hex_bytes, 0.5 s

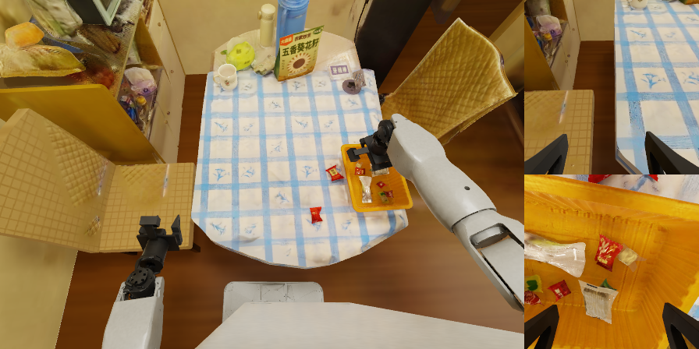R 397 847 428, 6 100 2, -23 -1 97, 81. L -284 771 188, 0 47 89, 100 0 0, 61. Base. Head 0 66. Camera 959, 0 92 40, 100 0 0

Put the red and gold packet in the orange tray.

B688427E280672677215E800800800800800800527800800800800800
